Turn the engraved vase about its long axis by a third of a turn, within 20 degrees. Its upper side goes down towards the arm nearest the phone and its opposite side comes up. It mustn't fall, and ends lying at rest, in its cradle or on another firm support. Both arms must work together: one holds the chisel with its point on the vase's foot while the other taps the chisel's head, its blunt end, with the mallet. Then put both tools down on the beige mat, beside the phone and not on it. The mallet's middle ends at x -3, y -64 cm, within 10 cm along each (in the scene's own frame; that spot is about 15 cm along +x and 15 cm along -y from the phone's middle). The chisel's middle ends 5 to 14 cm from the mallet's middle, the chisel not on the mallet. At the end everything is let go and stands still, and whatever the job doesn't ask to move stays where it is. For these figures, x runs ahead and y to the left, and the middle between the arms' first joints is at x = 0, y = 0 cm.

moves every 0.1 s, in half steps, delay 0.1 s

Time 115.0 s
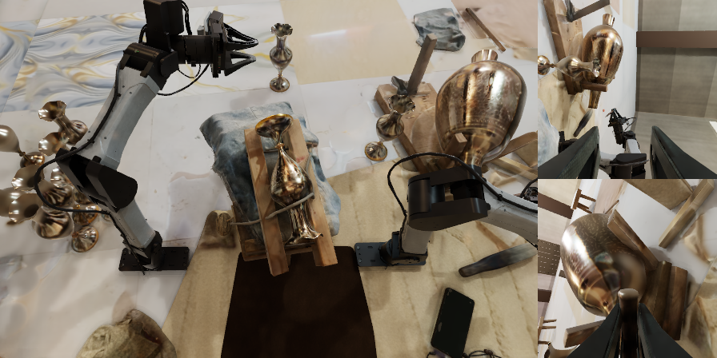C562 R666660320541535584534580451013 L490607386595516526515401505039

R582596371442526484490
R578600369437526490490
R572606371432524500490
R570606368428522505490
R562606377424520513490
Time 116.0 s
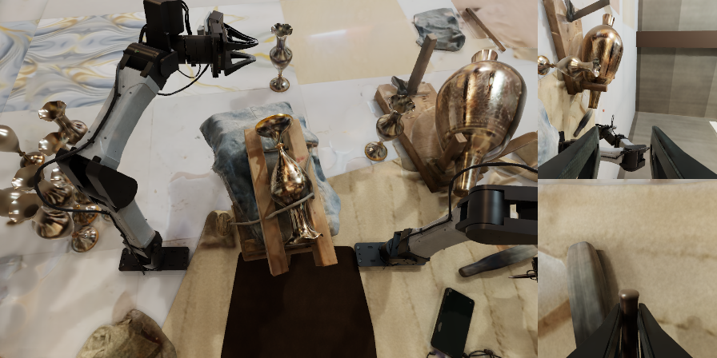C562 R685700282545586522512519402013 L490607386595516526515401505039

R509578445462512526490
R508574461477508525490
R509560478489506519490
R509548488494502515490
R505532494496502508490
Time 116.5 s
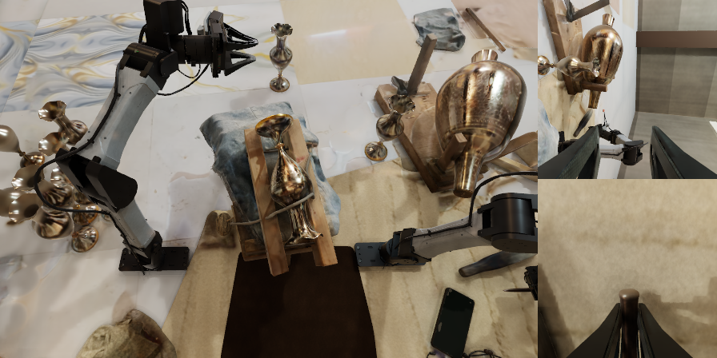C562 R685713276533594507506506400013 L490607386595516526515401505039

R506522498498502507490
R506516498
R504514499
R504514499
R503514500
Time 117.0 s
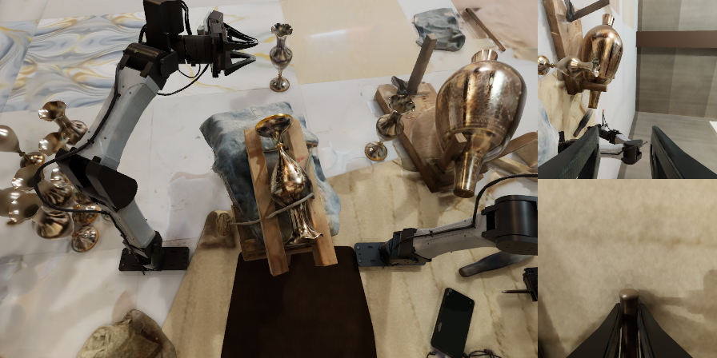C562 R686715276532595507506505400013 L490607386595516526515401505039

R503514500
R501512502
R501506502
R500502500
hold
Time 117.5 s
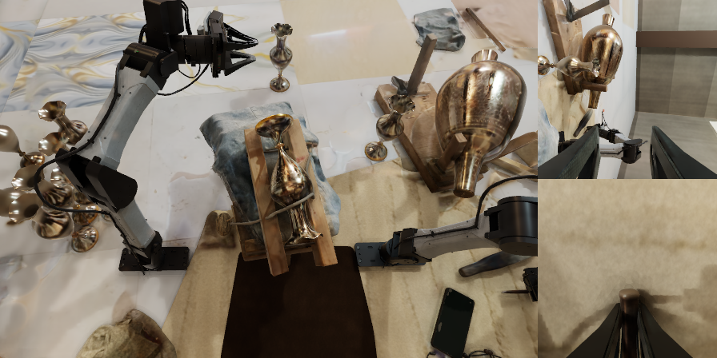C562 R687716276531595506506504400013 L490607386595516526515401505039

R496502501
R496502501
R496502501
R496502501
hold
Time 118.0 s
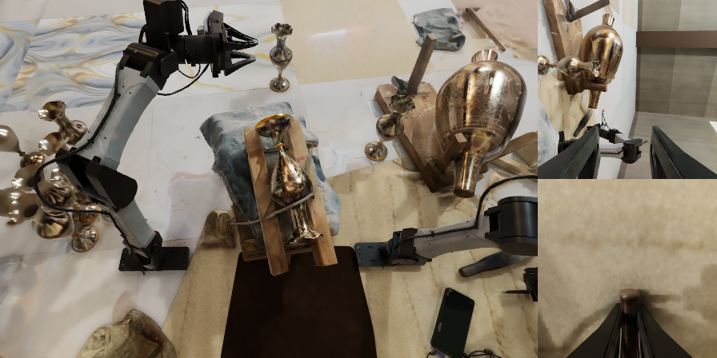C562 R686716276530595506505504400013 L490607386595516526515401505039

hold
hold
R498502501500500500521
R498502501500500500521
R498502501500500500518
hold
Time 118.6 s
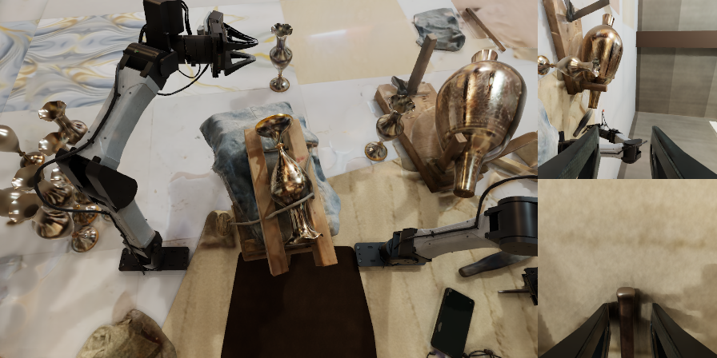C562 R686716276530595506505505400033 L490607386595516526515401505039

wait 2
R500500500
hold
R498488501
R500476500
R500444500
R503410500
R506364498
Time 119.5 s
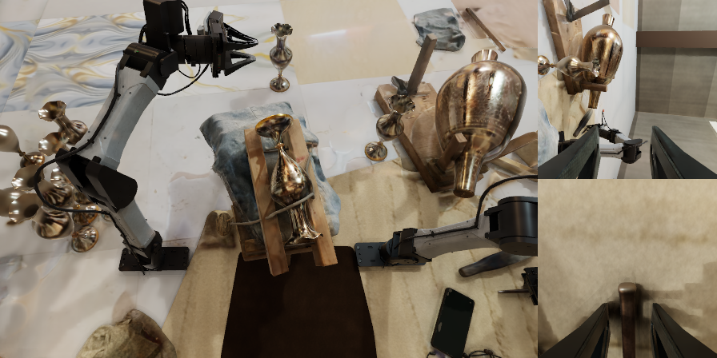C562 R686715276528596507505505400033 L490607386595516526515401505039

R504332499498498494500
R496324501
R484332505
R472374509503498508500
R466410511503500510500
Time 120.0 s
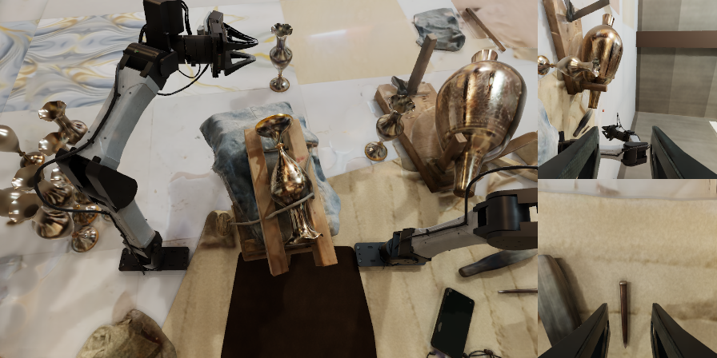C562 R691682274534594505505503400033 L490607386595516526515401505039

R464452512503500510500
R470472510503498508500
R480478507
R490474503
R494472502
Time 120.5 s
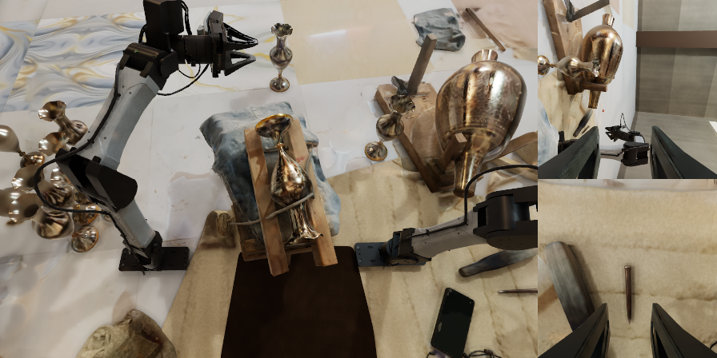C562 R687680275528596507505505400033 L490607386595516526515401505039

R498472501
R498474501498500494500
R500480500
R500486500
R500496500
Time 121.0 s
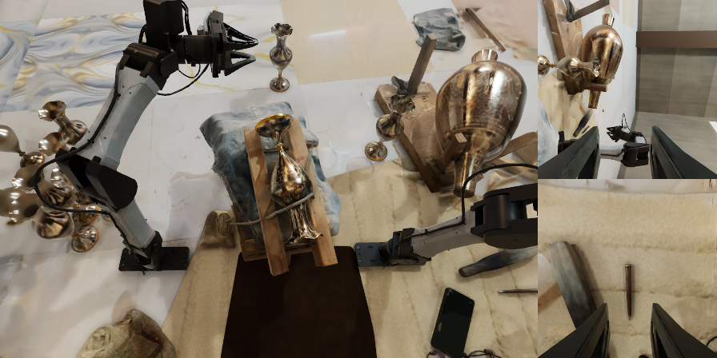C562 R687676275530595506505505400033 L490607386595516526515401505039

hold
hold
hold
hold
hold
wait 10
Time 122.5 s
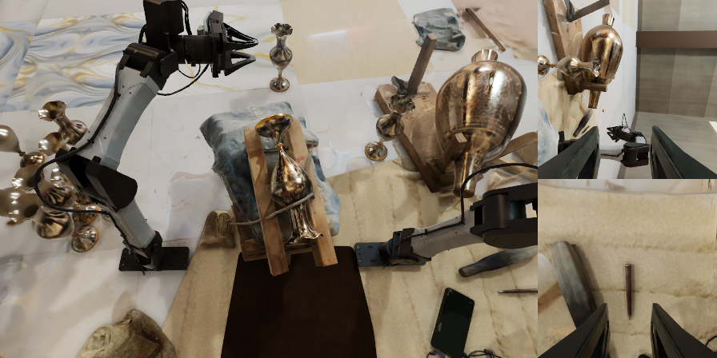C562 R686676275530595506505505400033 L490607386595516526515401505039

hold
hold
hold
hold
hold
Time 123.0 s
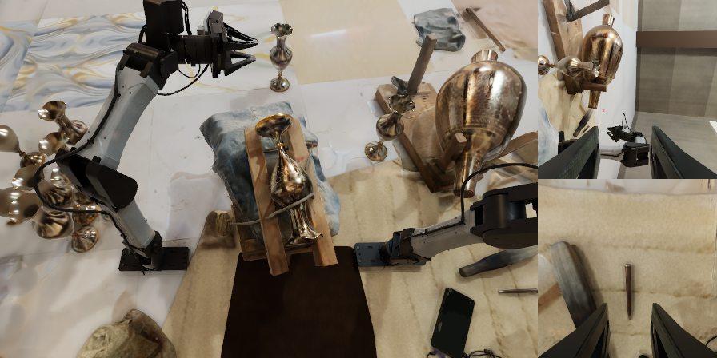C562 R687676275530595506505505400033 L490607386595516526515401505039

done
